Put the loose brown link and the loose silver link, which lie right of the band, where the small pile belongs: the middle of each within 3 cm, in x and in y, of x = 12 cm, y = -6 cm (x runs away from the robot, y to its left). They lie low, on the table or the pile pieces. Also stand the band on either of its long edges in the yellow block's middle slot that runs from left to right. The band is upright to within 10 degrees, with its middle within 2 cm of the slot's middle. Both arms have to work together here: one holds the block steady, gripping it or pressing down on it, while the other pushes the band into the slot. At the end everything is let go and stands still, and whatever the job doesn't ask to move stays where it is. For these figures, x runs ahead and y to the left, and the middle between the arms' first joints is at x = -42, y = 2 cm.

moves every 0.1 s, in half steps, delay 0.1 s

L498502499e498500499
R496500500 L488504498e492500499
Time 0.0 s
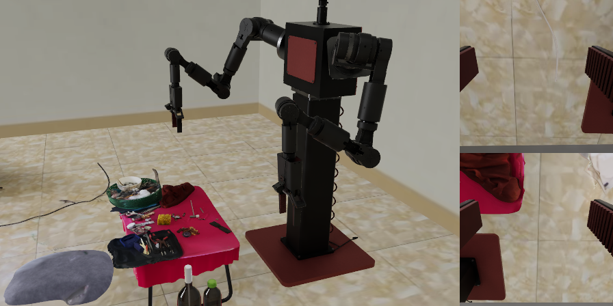C520 R434666788500600500465500594087e490620821 L547678583505600499464503593086e609627601

R496500500 L478510496e482502502
R496498500 L470518495e477502504
R496498500 L460522498502500501500e469502503
L451526499e462502505
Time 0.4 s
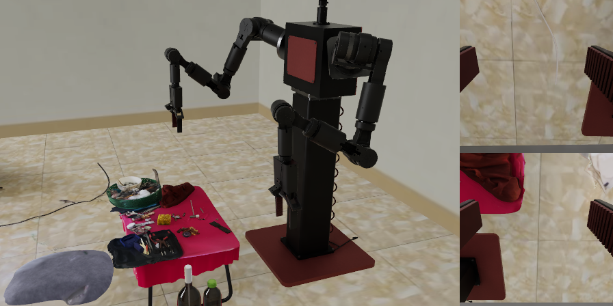C520 R434666788500600500465500594087e490620821 L542681582505600499464503593086e605627602

L442532500504500501500e455502507
L435536502e448500508
L428538503504502500500e441498510
L424540508504504500500e434496512
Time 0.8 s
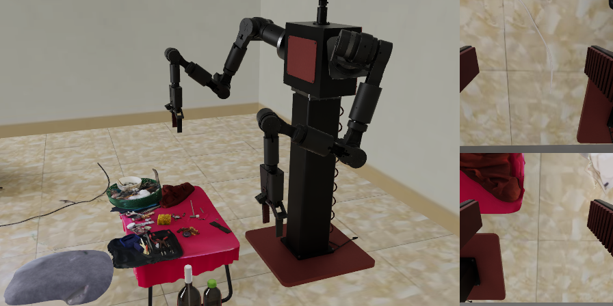C520 R434666788500600500465500594087e490620821 L530689583505600501465500594086e595627604

L419544513504504500500e432494516
L417546518504506500500e428490516
L414546526504508500500e427486520
L415546533504510500500e424482521
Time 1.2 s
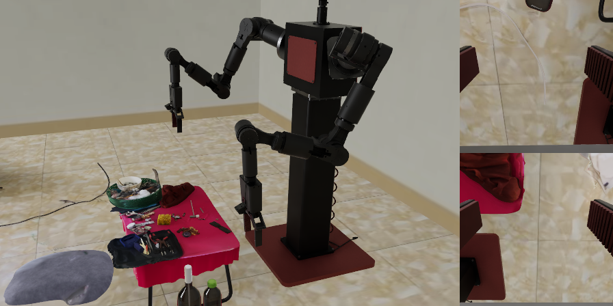C520 R434666788500600500465500594087e490620821 L513699586506600504469498595086e581625608

L413544540506510500500e421478522
L414542547507512498500e419474523
L415538556507516498500e418468525
L418534566506518500500e422464527
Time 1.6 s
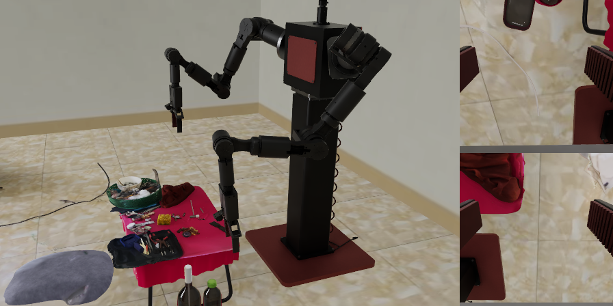C520 R434666788500600500465500594087e490620821 L496709596508599508478494597086e566620613

L424532574504520500500e426460528
L429528583504522500500e423454529
L437524590507524498500e427450531
L441516596506526500500e428446533
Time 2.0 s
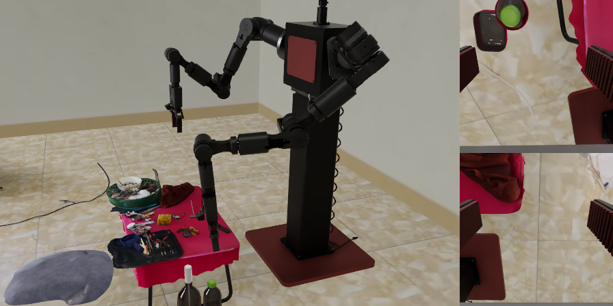C520 R434666788500600500465500594087e490620821 L483716612510599511494490599086e551612619

L451510599506528500500e434444533
L456504603506530500500e437440532
L464498604506532502500e441438532
L471492607506534502500e450438533
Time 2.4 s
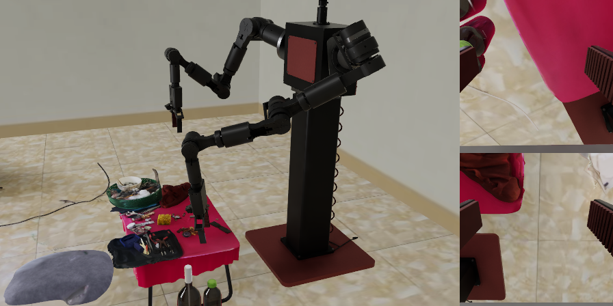C520 R434666788500600500465500594087e490620821 L474718634512598513516485598086e538600626

L480490601504532501500e452436533
L490486603506532502500e459438532
L495480600505534504500e469442533
L506480588503532503500e473444533
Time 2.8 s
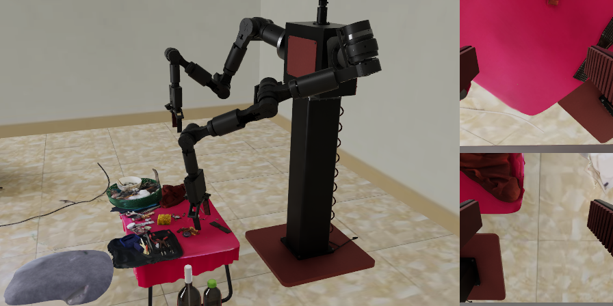C520 R434666788500600500465500594087e490620821 L472716657514598512542483589086e529587633

L509480580503532503500e472444524
L512478572503530503500e478450520
L513476569503528503500e481452523
L515478557503526503500e485454522
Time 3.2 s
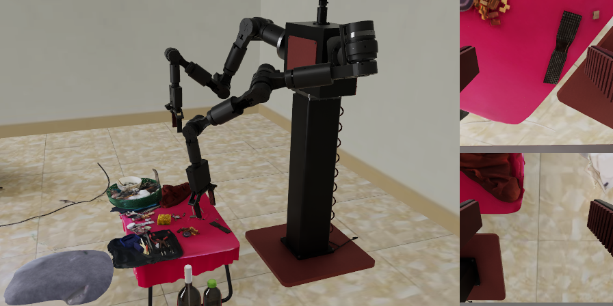C520 R434666788500600500465500594087e490620821 L475713671514598511561483577086e524576638

L515478546501524503500e487456519
L519482541501520503500e490462516
L515484533501516503500e491466512
L513486524502514501500e494474511
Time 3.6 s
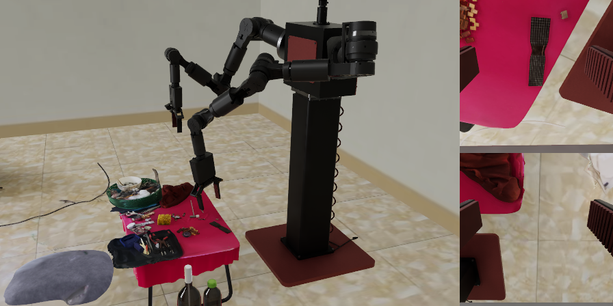C520 R434666788500600500465500594087e490620821 L479710679515598510570482569086e522570641

L506490517502510501500e497484508
L503494510e497488503
L499496502e498492499
hold
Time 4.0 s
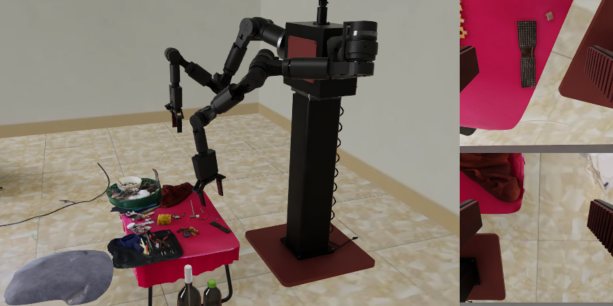C520 R434666788500600500465500594087e490620821 L481709681515598510573482565086e522567643

hold
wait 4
R508510479496498499460 L502520501497500508460
R513522458492494499460 L504542500495500513460
R526540418482488496460 L508576496491502518461
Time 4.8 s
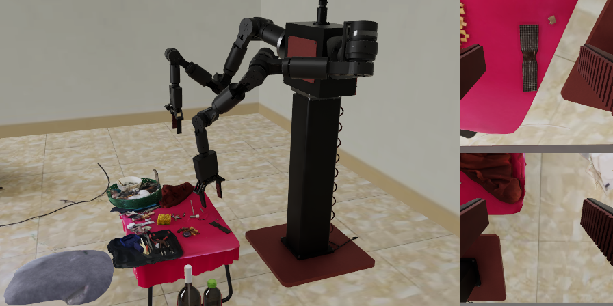C520 R434667785499600497464502593059e492621819 L480712682510599509574487566058e523568645

R537554388477484494471 L510602497487500523481
R544560375475484493490 L513588499492502516500e527560519
R545562372475482493500 L510562502497504508500e522562493
R548564371473482492500 L504530501
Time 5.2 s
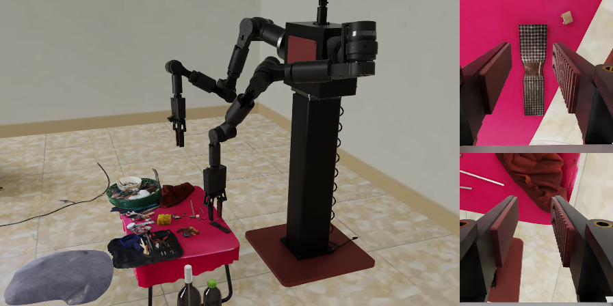C520 R441679760505598480453520586030e500624813 L483730681499600503575499566037e526574650

R547562372473484492500 L504510500
R544560375475484493500
R543558377477484494500 Le498510482
R534544408483488494500 Le498512478
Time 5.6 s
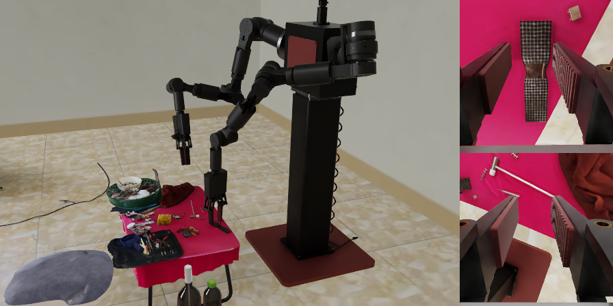C520 R450692734513592463444537574030e506625806 L482731682498600503575500566037e527578648

R525530437487492495500
R511512470492496497500e497498503
R505504491e495500509
hold
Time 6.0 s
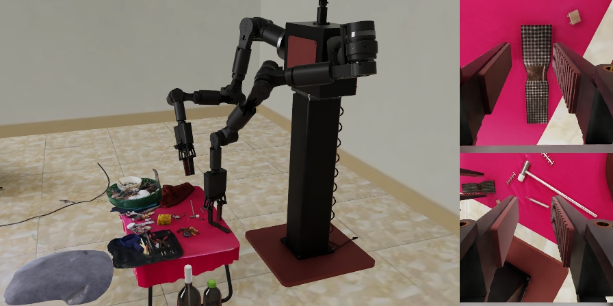C520 R454696726517589458442543569030e507625803 L482731681498600503575500566037e527579646

hold
hold
L504506501496500499500
L509512503495498496500
L508516507
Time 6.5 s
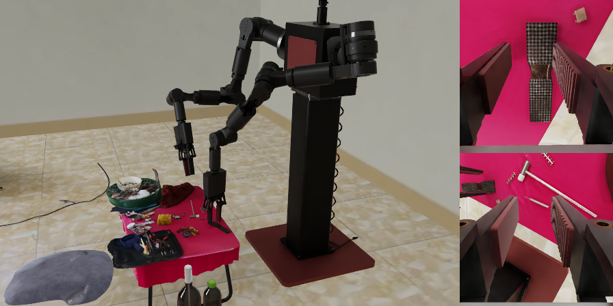C520 R454696726517589458442543569030e507625804 L482732681499600500574501567037e528582647

L503516503
L504514501e509524486
L504512501e506522483
L502508501
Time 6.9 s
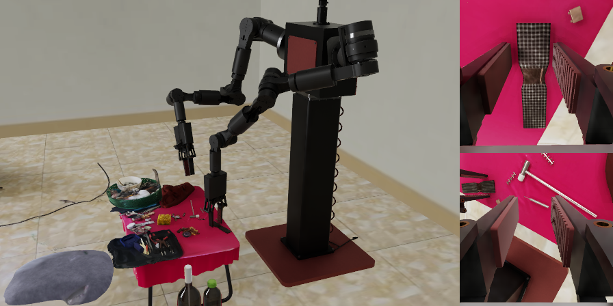C520 R454696726517589458442543569030e507625804 L484734683500600501574500567037e532587647

L500506500
L500504500500500500495
L500502500500502500495e497500490
L502500501502502501495e492494488
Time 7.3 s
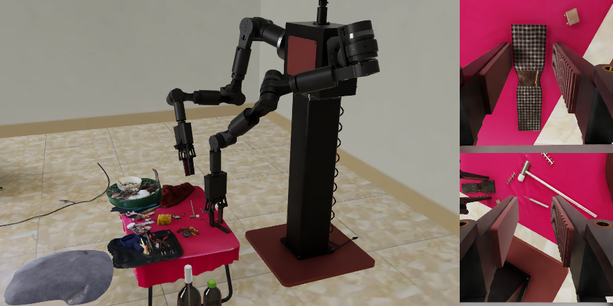C520 R454696726517589458442543569030e507625804 L483735682500600500574500567032e533589647

L500500500501500503495e491492490
L498500499499502502495
L497500501500502500495
L499500502500500500495
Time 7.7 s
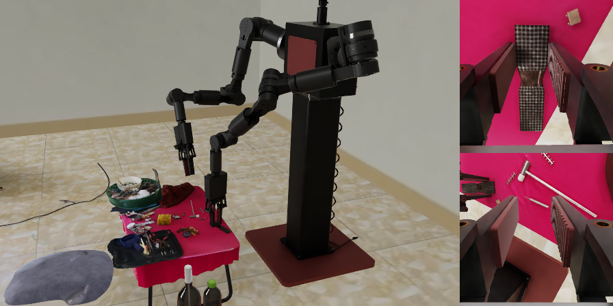C520 R454696726517589458442543569030e507625804 L483734682499600501574500567028e532589645

L502502501500500500495
L500502500500500500495
L498500499500500500508
hold
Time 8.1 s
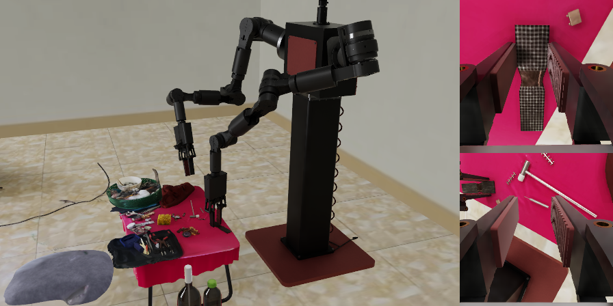C520 R454696726517589458442543569030e507625804 L483734682499600501574500568027e532589646

hold
hold
L502500501500502500506
L502498501
L498484499
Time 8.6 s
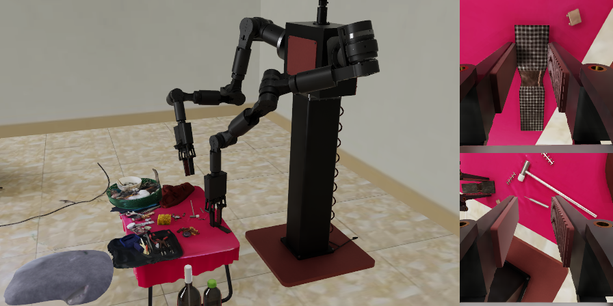C520 R454696726517589458442543569030e507625804 L483734682499600501574500567027e530586644

L500472500
L492456499508486503500e459442451
L482444498514474503500e453430430
Re493500512 L470448495522458504500
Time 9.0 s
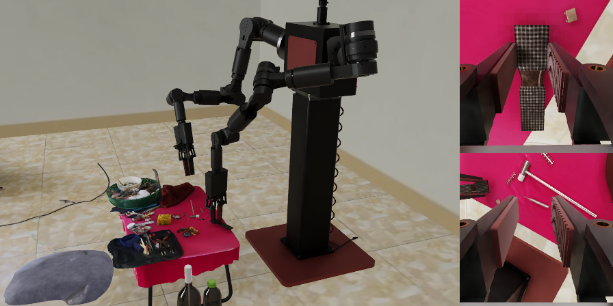C520 R454696726517589458442543569030e506625804 L483727681498600505567497575027e525579637

Re493500512 L465460496530440507500
L463466495531438507500
L464468493531440507500
R502500490496496500500 L465470491531438507500
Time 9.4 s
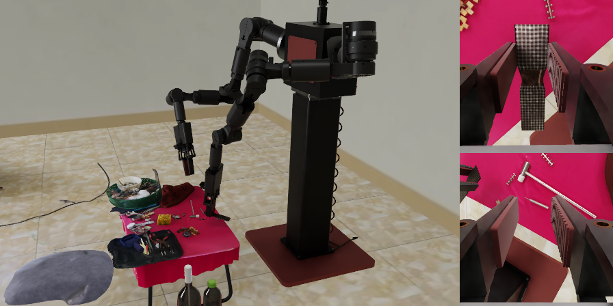C520 R453696725517589458442544568030e506625805 L474719682484595526518476596027e520567624

R502500482490494498500 L471476492523450506500
R500500487494496498500 L482480491517468506500
R504500472484490496500 L482478498523458506500e540580340
R506500449472482494500 L467470496531442509500e568612327
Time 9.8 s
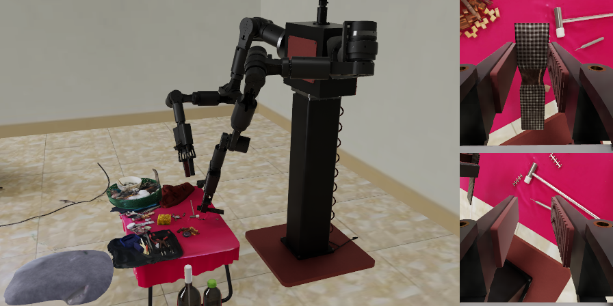C520 R455696720522584450437551559030e503624804 L468714681470589534487461591027e525572609

R507502441469480491500 L459470483533434510500
R506498436467480492500 L467474486531436507500
R506498438467482490500 L469474486530434505500e542548467
R507500441469482491500 L470476489528438506500e522530493
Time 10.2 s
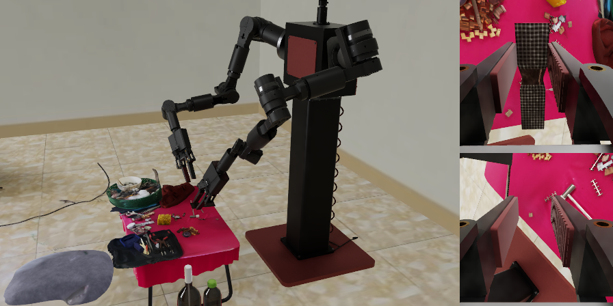C520 R456696709534570438433565537030e497621801 L462709679451581533450443566027e535587592

R503498456477486494500 L467472496521446501500
R501496481491496495500 L481484499509476499500
R498496495
hold
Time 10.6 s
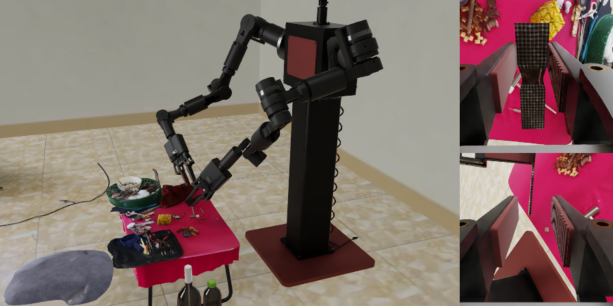C520 R457696703540563433434570526030e490616797 L458706678443577529438437546027e536589592

hold
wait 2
R507506498496506499500
R516510497492510497500
R532520499488522493500
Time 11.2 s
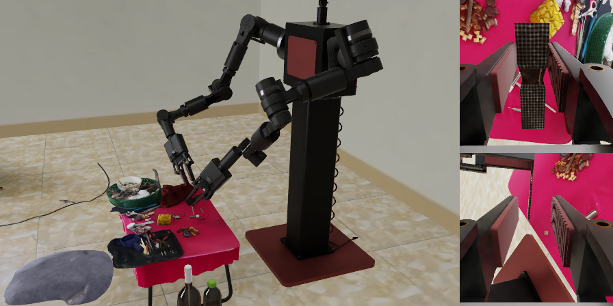C520 R457697703538561430435571527030e495619798 L458706678443577529438437547027e536589592

R544528497482530491500
R537526499486524493500
R527520501491518495500
R513506499494508498500
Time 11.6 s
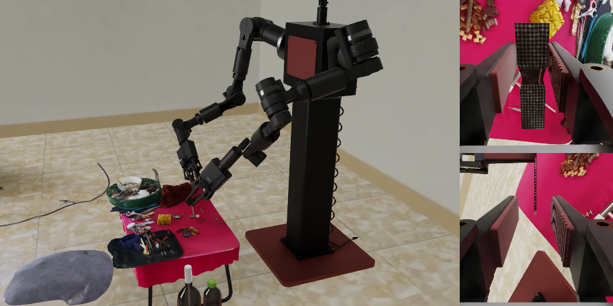C520 R464701702527552419443577530030e508625801 L458706678443577529438437547027e536589592

R506502502
hold
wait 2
R506510483500500500495
R512520468499498502495
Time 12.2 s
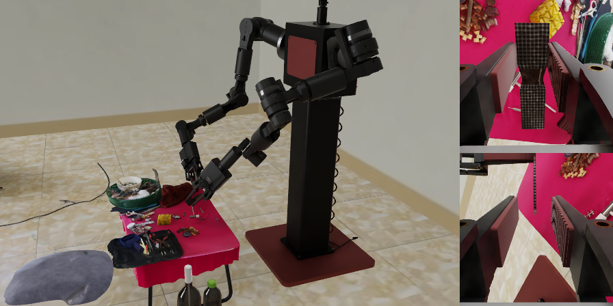C520 R464702702526551418444577530028e511626801 L458706678443577529438437547027e536589592

R510518467499498502492
R508514471500500500492
R507510481500500500492
R506506489e491500507
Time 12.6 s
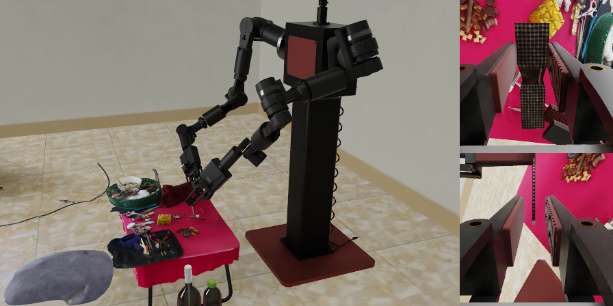C520 R466705696526551418443577529016e509625798 L458706678443577529438437547027e536589592

R501502496501500498493e491500512
R503502499500500500495
R499502502500500500494
R500500500500500500495
